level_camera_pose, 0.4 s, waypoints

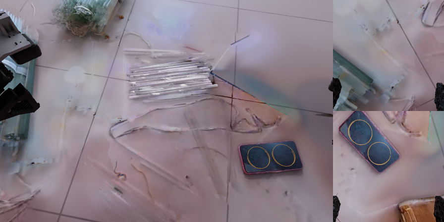R 356 375 148, -12 99 7, 59 2 81, 93. L -273 364 205, 18 97 18, 72 0 -69, 93. Camera 581, 2 91 42, 100 -2 0
R589594287488599507559502581093 L432591301518597518572500431093

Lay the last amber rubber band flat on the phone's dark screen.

done
